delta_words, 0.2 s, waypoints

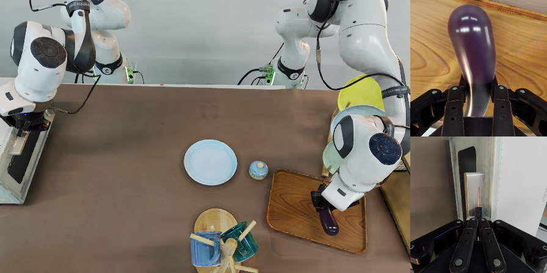R -491 702 504, -53 85 -1, -85 -53 -2, 0. L 411 836 349, 0 100 1, -100 0 7, 31. Camera 890, 4 81 59, 100 -6 0

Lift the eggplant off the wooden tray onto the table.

R down 5 away 2 tipaway 0 L near 4 tipnear 1 close 31
